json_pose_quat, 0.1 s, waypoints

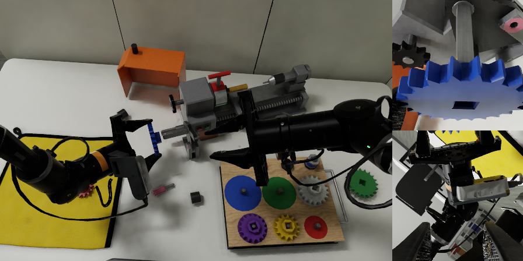R 259 -73 236, 5 90 -44, -74 -27 -61, 37. L 336 71 95, 68 -63 -37, -63 -24 -74, 81. Camera 6 -54 708, 51 3 -86, 6 -100 0
{"right": {"position": [0.259, -0.073, 0.236], "rotation": [0.489, -0.770, 0.358, 0.197], "gripper": 0.037}, "left": {"position": [0.336, 0.071, 0.095], "rotation": [0.045, -0.557, 0.614, -0.557], "gripper": 0.081}}

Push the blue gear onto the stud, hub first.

{"right": {"position": [0.258, -0.073, 0.237], "rotation": [0.490, -0.769, 0.361, 0.196], "gripper": 0.038}, "left": {"position": [0.338, 0.065, 0.093], "rotation": [0.044, -0.555, 0.619, -0.555], "gripper": 0.040}}
